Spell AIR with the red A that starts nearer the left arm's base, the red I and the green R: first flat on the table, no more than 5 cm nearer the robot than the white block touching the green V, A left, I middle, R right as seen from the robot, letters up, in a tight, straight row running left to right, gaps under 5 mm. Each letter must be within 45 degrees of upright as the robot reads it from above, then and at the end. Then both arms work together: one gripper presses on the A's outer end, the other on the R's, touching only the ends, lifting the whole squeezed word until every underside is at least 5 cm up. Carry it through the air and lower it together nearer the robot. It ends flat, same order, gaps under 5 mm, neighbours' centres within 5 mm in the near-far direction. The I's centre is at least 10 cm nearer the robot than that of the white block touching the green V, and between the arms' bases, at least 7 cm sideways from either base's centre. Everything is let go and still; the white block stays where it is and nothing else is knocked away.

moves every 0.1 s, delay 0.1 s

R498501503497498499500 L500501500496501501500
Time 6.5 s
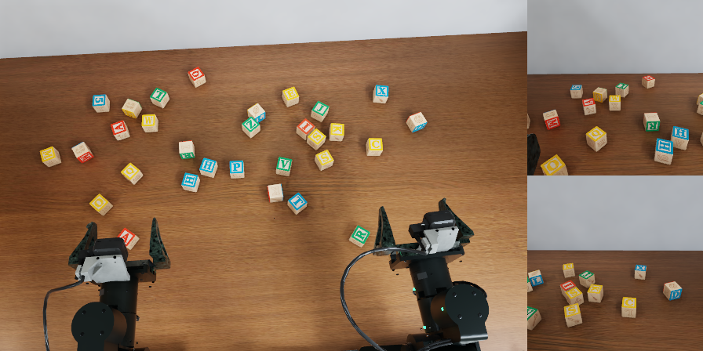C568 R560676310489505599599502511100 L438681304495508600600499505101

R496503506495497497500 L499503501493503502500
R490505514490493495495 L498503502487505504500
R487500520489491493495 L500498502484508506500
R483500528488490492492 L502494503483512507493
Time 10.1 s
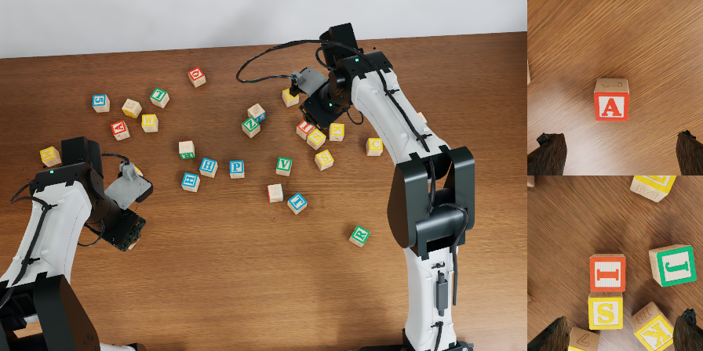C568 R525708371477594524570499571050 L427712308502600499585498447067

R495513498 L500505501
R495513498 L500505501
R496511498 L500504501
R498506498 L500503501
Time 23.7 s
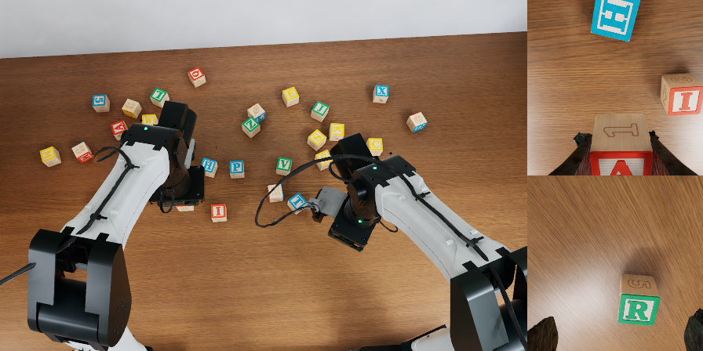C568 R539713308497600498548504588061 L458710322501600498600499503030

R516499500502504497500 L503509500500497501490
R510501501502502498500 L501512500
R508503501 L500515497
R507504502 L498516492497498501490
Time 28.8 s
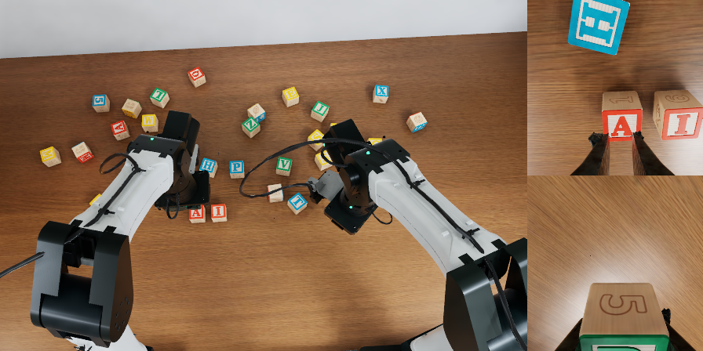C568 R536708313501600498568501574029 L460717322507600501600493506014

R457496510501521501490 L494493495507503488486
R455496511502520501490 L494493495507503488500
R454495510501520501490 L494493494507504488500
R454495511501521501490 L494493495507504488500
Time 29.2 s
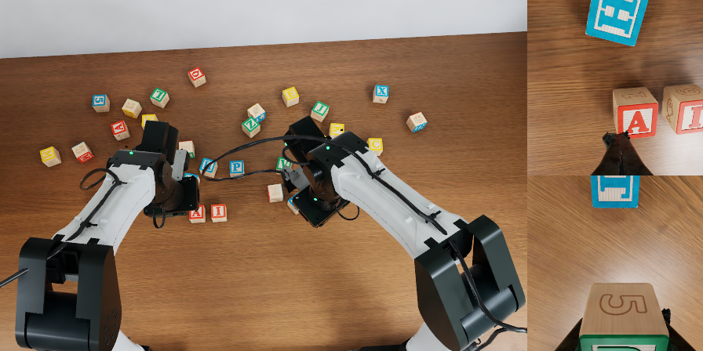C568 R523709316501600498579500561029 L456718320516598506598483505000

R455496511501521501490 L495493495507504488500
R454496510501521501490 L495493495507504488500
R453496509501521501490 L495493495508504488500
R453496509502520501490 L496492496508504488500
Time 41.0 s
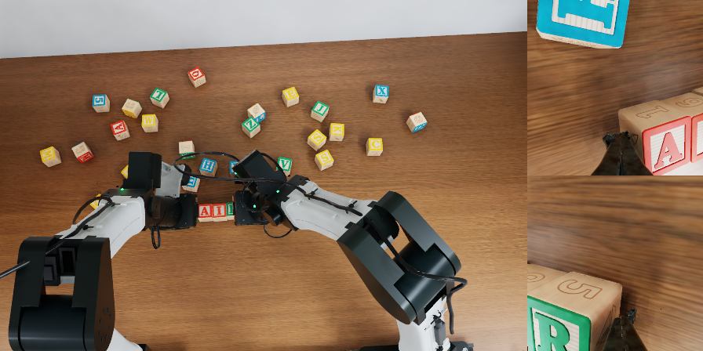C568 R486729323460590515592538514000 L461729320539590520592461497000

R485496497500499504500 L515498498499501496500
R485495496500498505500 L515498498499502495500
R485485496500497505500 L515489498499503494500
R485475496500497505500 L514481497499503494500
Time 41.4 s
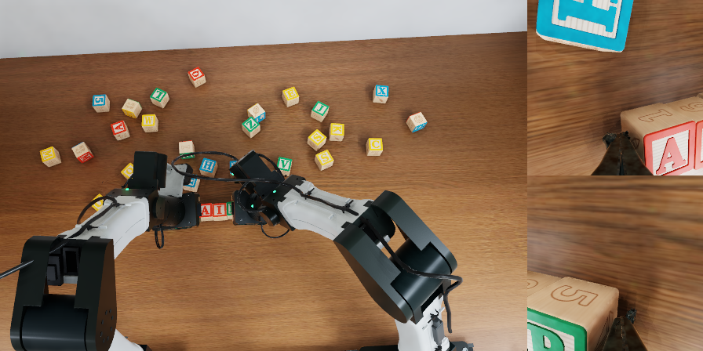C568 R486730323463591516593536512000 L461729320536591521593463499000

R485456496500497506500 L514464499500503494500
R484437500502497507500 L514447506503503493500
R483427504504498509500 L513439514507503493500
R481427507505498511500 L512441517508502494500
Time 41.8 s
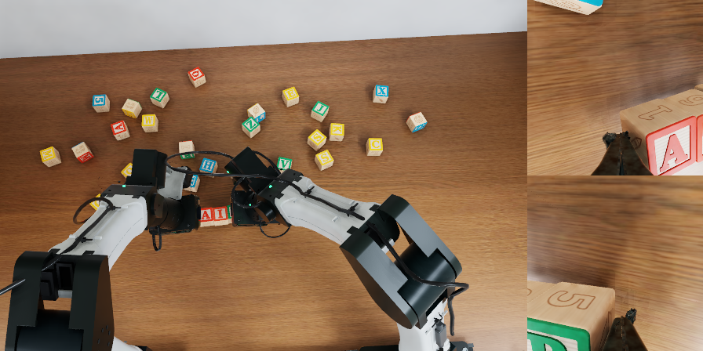C568 R487724320467594511594532511000 L462722316536592515593463501000

R482442506505498511500 L512455512506502494500
R482453504504498511500 L512465510504502493500
R483463502504498510500 L513475508503503493500
R483468502503497510500 L513480507503503493500
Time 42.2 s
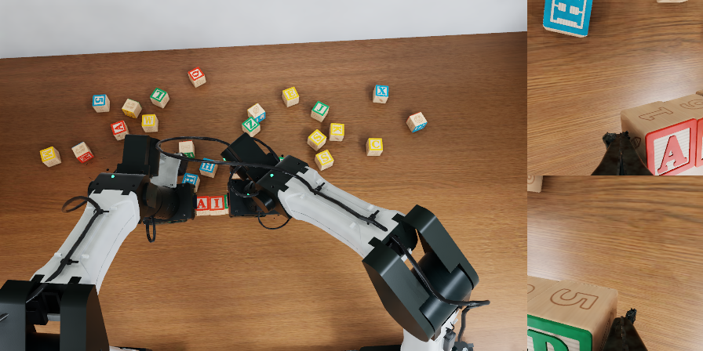C568 R486713322467593513594532511000 L461712318535592518593464500000

R484470501503497510500 L514483507504503492500
R484471501503497510500 L514483506503503492500
R484472501503497511500 L514483506503503492500
R484472501503497511500 L514483506503503492500
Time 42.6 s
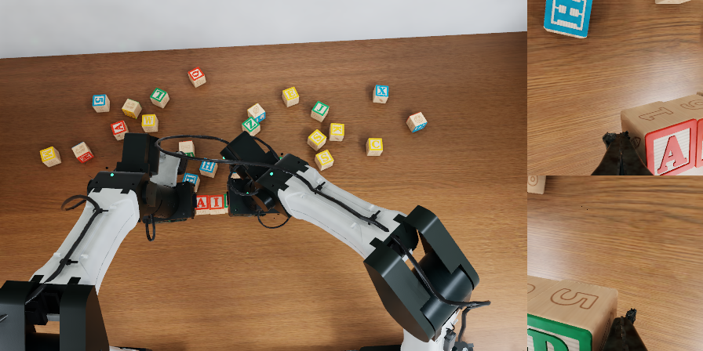C568 R486712322467593513594532511000 L461711319535592518593464500000

R484475500503497510500 L514485505503503493500
R485478499502497509500 L514486504503503492500
R485480499502497509500 L514486504503503492500
R485480499502497509500 L514486504503503492500
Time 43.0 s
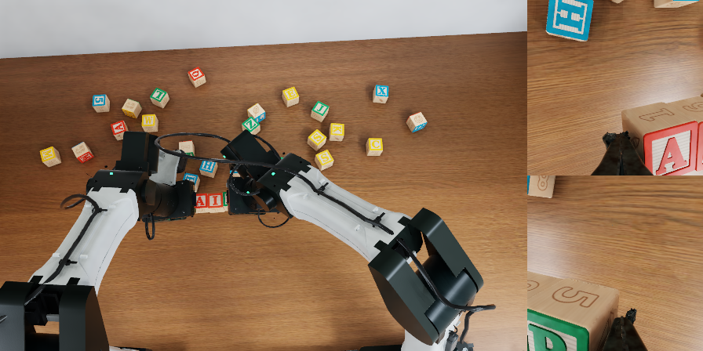C568 R486710322466593515594533512000 L461711319535592518594465500000

R485480496502497509500 L514487501503503492500
R485480492502498509500 L514487497503503492500
R486481481501498509500 L515488486502504492500
R487484470501498508500 L516491476501504492500
R488489457500498507500 L517495464499505492500
R490491452499499507500 L518496458499505492500
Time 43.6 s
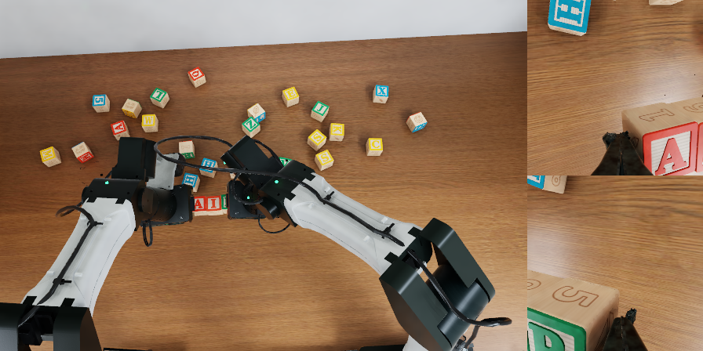C568 R486708319464592517593534512000 L461709316534591521594465499000

R491498453498499506500 L519500459499506492500
R492504457498500506500 L520505462499506492500
R491518467498500506500 L519518472499505492500
R491529475498500506500 L519526480499505491500
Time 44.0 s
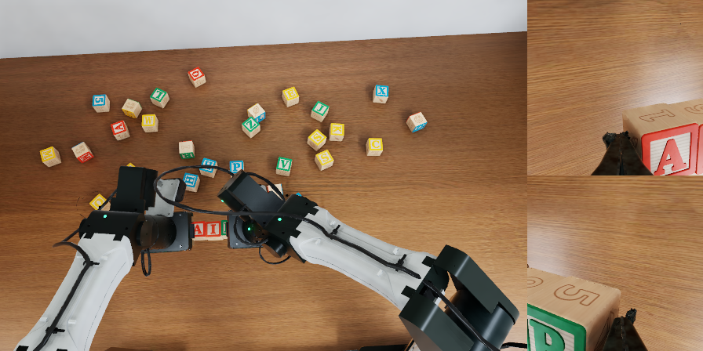C568 R486709306464591519593535511000 L461711304534592521594466497000

R491524482497499506500 L519522486498505491500
R492530484496497505500 L519524488497505490500
R491538487496497504500 L519530490497504490500
R492536487495496503500 L519528489495504490500
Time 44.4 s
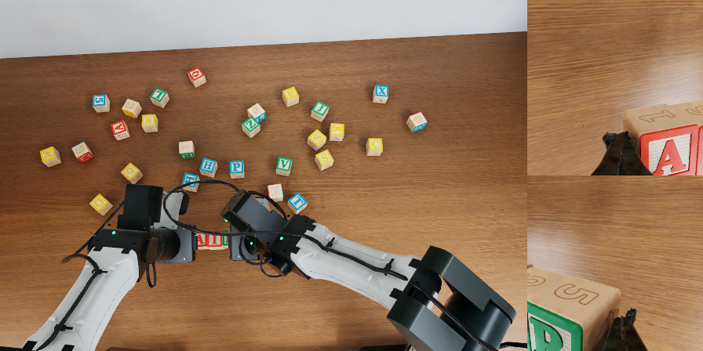C568 R486718304462590522593537510000 L461719302533591523594467496000

R492530486495496503500 L519522488495505490500
R492524487496496504500 L519518491496505490500
R492519487496496504500 L519513491496504490500
R492514487496496504500 L519509490496504490500
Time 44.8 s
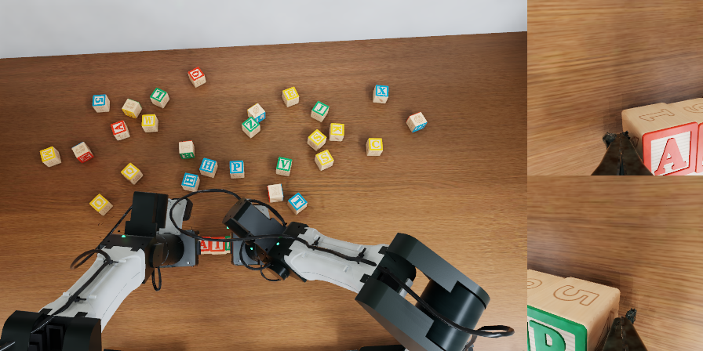C568 R486728304463590521593536510000 L461728302533592522594467496000

R491508488496496504500 L519504491497504490500
R491506488496496504500 L519503491497504490500
R491505488496496505500 L518502491497504490500
R491504488496496505500 L518502491497504490500
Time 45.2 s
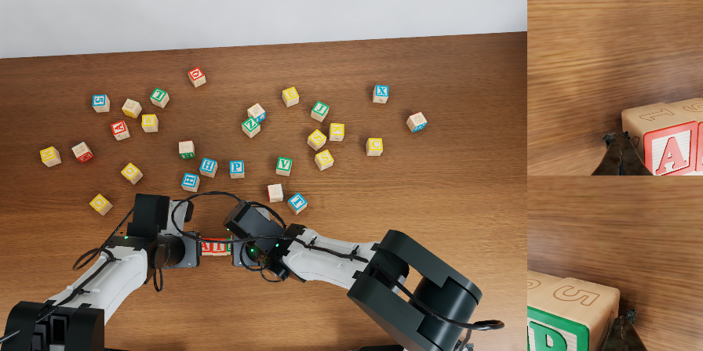C568 R486730304463591521593536510000 L461729302533592522594467496000

R494502490496496504500 L516500492496504490500
R496500491496496504500 L513499493496504490500
R504498493496496505500 L505497494496504490500
R512496494496496505500 L497496495496505490500
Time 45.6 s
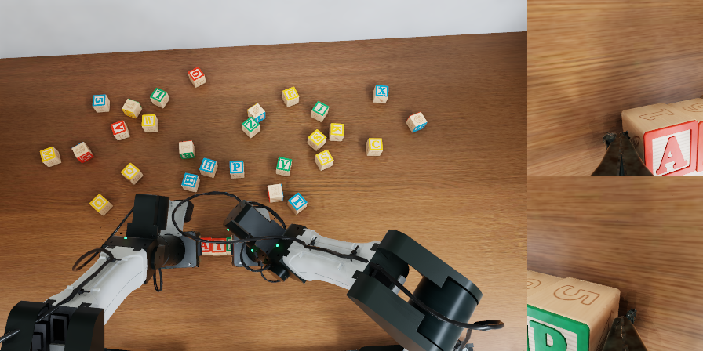C568 R486730304463590521593536510000 L461730301534592522594466497000

R522491495497497504500 L488490498499505492500
R531486498498498502500 L479485503502504495500
R535477499 L475473506504504497500
R535471498 L475462509505504498500
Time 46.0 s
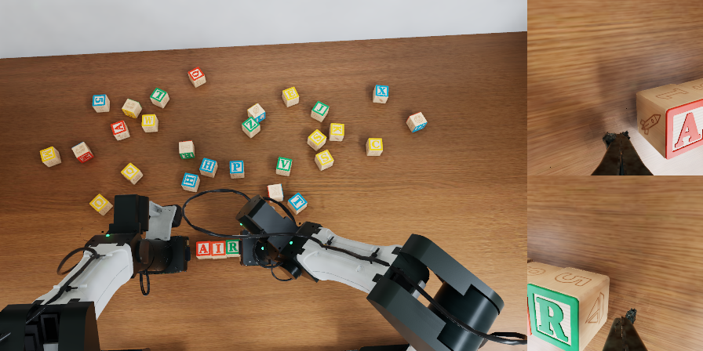C568 R491725303458589517591540511000 L457728297541590514591459499000

R527465498500498500540 L481454513508505499540
R520464499501498501540 L486453513508504500540
R511471500501498501533 L492463511507504500534
R504476504502499502511 L495473510506502500511
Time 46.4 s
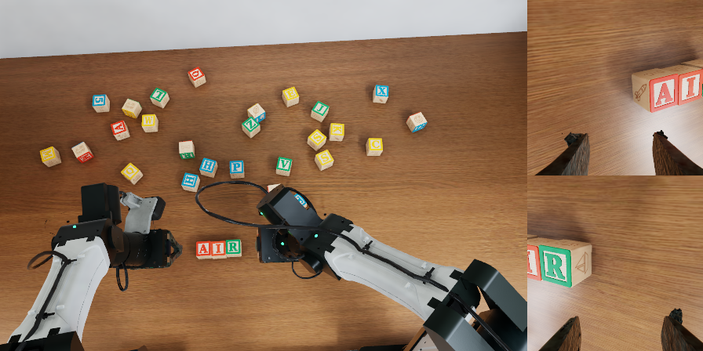C568 R498714302460590515591539510042 L452715298542589515591458497041

R503486504501499501505 L496485507504502500506
R505494502 L496490506503501500500
R506497502 L496493506
R506498502 L496493506
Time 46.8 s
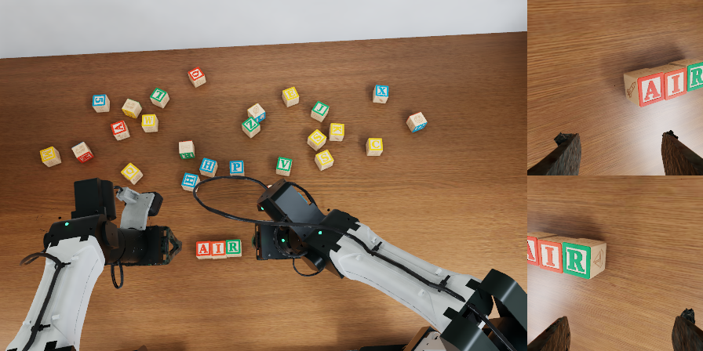C568 R498710302458590515591540512049 L451711299542589516591458494049

R506498502 L497494505
R505498502 L497494505
R504499501 L498495504
R503500500 L498497503
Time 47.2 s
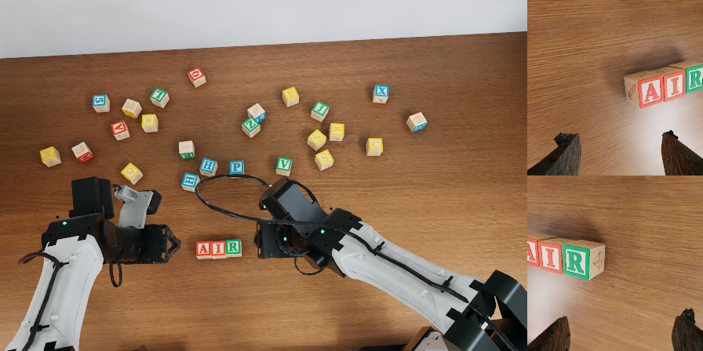C568 R499710303458589516591540512049 L451710300542589517591458494049

R503501499 L499498501
R502502499
R501502499
R502502499
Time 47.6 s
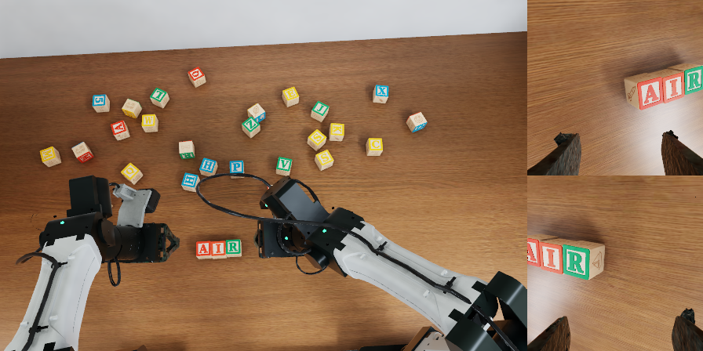C568 R499709303458589516591540512049 L451710300543589518590458493049

R502502499
R501502499
R501502498
R501502498
R501502498
R501502499
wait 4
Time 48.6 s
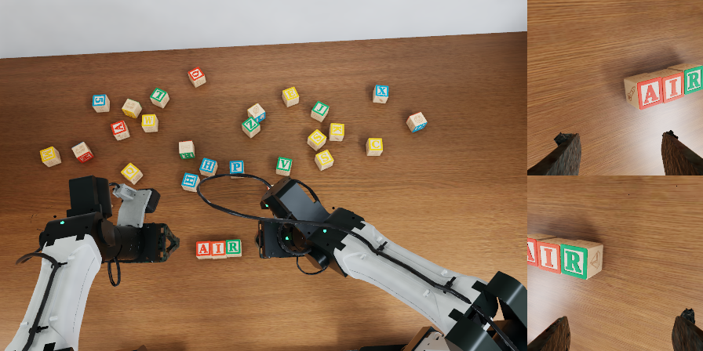C568 R499709303458589516591540512049 L451710300543589518590458493049

hold
hold
hold
hold
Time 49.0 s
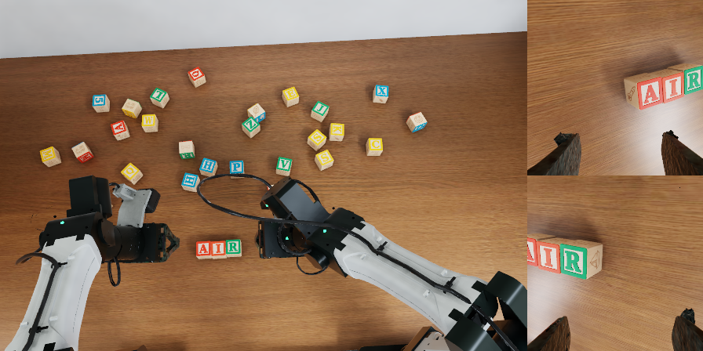C568 R499710303458589516591540512049 L451710300543589518590458493049

hold
hold
hold
hold
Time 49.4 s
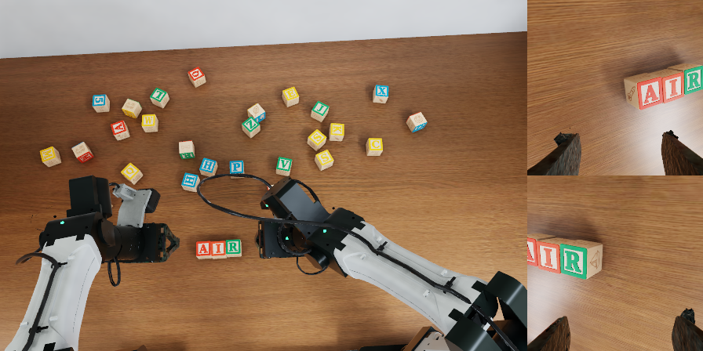C568 R499710303458589516591540512049 L451710300543589518590458493049

done
